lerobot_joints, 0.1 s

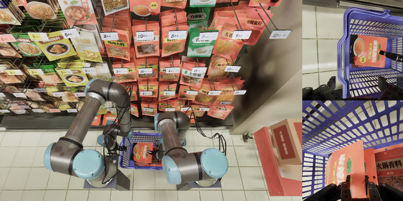R joints 97 38 58 -31 63 26, 276 27 133, 32 49 -81, -13 -83 -55, 31. L joints 77 9 96 -18 106 -11, 241 264 340, -2 -29 -96, -4 -96 29, 88. Camera -143 -10 1857, 50 1 -87, -1 -100 -2
{"right_j1.pos": 96.6, "right_j2.pos": 38.0, "right_j3.pos": 57.6, "right_j4.pos": -30.6, "right_j5.pos": 63.2, "right_j6.pos": 25.9, "right_grip.pos": 35, "left_j1.pos": 77.0, "left_j2.pos": 8.8, "left_j3.pos": 96.2, "left_j4.pos": -17.9, "left_j5.pos": 106.5, "left_j6.pos": -10.9, "left_grip.pos": 100}

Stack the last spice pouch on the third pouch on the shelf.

{"right_j1.pos": 101.4, "right_j2.pos": 29.8, "right_j3.pos": 68.4, "right_j4.pos": -35.2, "right_j5.pos": 65.6, "right_j6.pos": 30.4, "right_grip.pos": 0, "left_j1.pos": 77.0, "left_j2.pos": 8.8, "left_j3.pos": 96.2, "left_j4.pos": -17.9, "left_j5.pos": 106.5, "left_j6.pos": -10.9, "left_grip.pos": 100}
